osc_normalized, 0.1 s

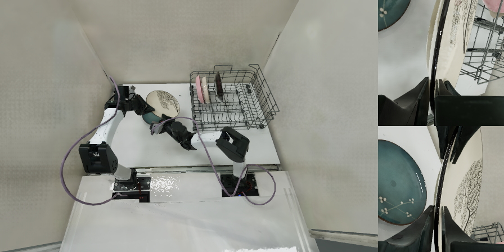R 333 130 199, 72 69 -4, 41 -39 82, 6. L 366 188 226, 57 -51 -65, 23 -66 72, 6. Camera -182 2 952, 51 -3 -86, -3 -100 2

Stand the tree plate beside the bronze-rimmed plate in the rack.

[-0.006, 0.000, 0.005, 0.004, 0.007, 0.000, 1.00, -0.001, -0.003, 0.003, 0.000, 0.000, 0.000, 0.26]
